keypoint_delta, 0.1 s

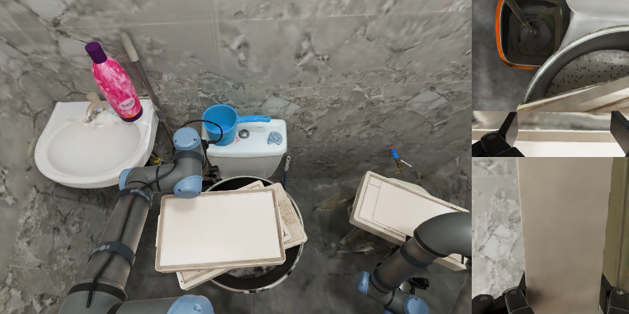R 685 1130 205, 40 -6 91, 2 100 6, 61. L -164 892 385, 0 100 0, 100 0 7, 88. Camera 1649, -3 87 48, 100 4 0

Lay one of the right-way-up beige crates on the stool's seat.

R500522498500539502499461497 L500500500500500500500500500
